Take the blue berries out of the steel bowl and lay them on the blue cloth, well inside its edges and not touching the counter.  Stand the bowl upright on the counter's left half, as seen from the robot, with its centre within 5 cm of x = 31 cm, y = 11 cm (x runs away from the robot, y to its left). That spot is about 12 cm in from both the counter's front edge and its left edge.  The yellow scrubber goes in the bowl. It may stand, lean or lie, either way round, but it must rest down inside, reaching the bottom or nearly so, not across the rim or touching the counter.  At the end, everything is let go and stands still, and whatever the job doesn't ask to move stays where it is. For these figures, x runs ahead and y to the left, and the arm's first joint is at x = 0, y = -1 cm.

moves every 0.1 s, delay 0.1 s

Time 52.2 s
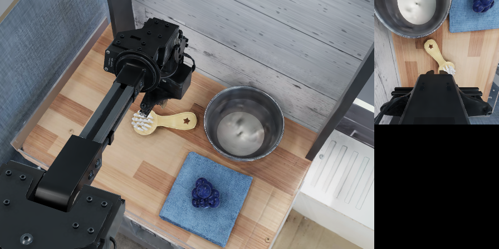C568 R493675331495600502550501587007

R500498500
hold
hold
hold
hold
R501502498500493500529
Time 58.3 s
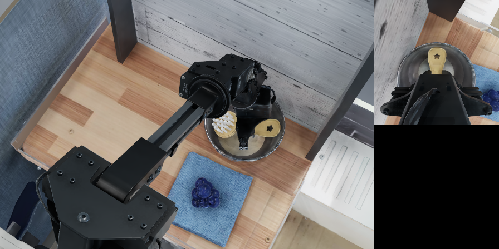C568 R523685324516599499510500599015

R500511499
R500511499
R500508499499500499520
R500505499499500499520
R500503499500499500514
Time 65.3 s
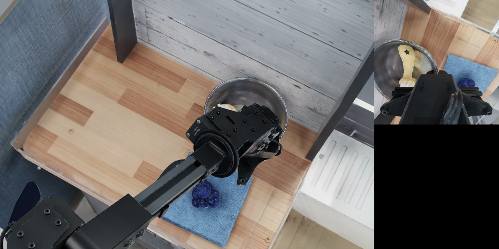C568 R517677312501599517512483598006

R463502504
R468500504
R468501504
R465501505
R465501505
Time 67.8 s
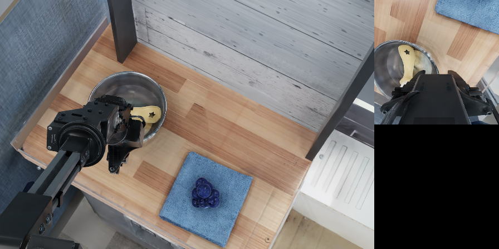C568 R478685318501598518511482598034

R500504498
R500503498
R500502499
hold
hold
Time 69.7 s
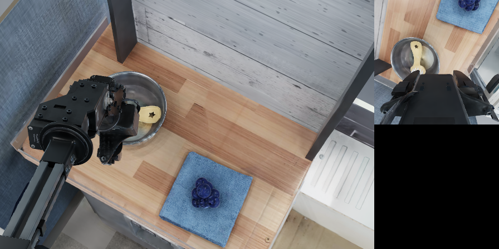C568 R478669316502599517511483598051

R500498500
hold
hold
hold
hold
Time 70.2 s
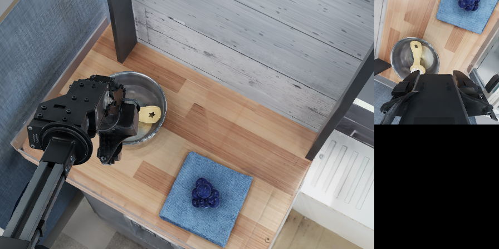C568 R478669316502599517511483598051

hold
hold
hold
hold
hold
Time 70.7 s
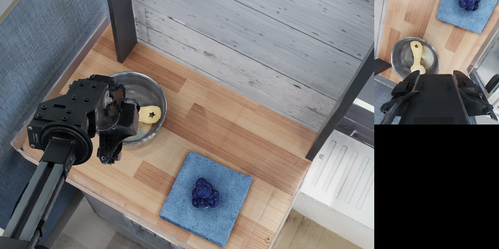C568 R478669316502599517511483598051

hold
hold
hold
hold
hold
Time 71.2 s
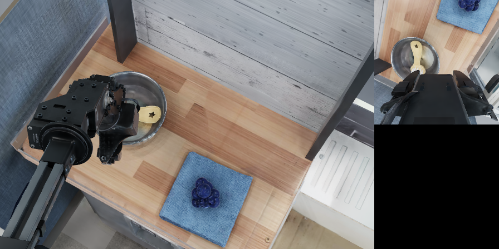C568 R478669316502599517511483598051

done
